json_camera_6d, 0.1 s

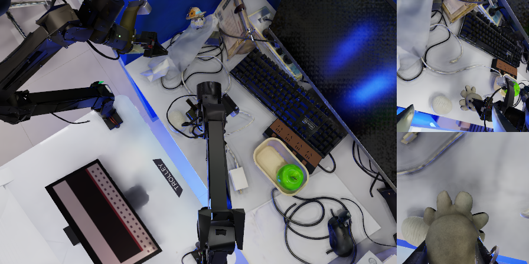R 17 -23 896, -6 5 100, 64 77 0, 46. L -118 -216 773, 66 8 74, 71 24 -66, 78. Camera 960, -1 -25 -97
{"right": {"position": [0.017, -0.023, 0.896], "rotation": [0.769, -0.634, 0.077, 0.636, 0.772, -0.001], "gripper": 0.046}, "left": {"position": [-0.118, -0.216, 0.773], "rotation": [0.235, -0.966, -0.103, 0.711, 0.243, -0.660], "gripper": 0.078}}

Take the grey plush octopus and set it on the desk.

{"right": {"position": [0.016, -0.009, 0.925], "rotation": [0.759, -0.643, 0.107, 0.649, 0.760, -0.032], "gripper": 0.001}, "left": {"position": [-0.117, -0.216, 0.775], "rotation": [0.240, -0.965, -0.101, 0.710, 0.246, -0.660], "gripper": 0.080}}
